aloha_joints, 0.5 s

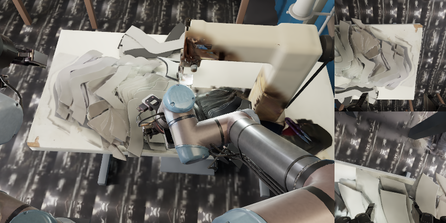R joints 112 -87 130 -145 -82 7, 363 22 92, 14 20 -97, -28 95 16, 62. L joints 71 -125 112 -102 -82 -16, 376 354 422, 45 -2 -89, 1 100 -2, 87. Camera -77 -37 1013, 50 4 -87, 7 -100 0
[1.239, -2.187, 1.948, -1.775, -1.437, -0.286, 0.99, 1.952, -1.520, 2.277, -2.527, -1.429, 0.126, 0.71]

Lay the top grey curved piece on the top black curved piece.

[1.239, -2.187, 1.948, -1.775, -1.437, -0.286, 0.99, 1.966, -1.461, 2.297, -2.615, -1.433, 0.122, 0.71]
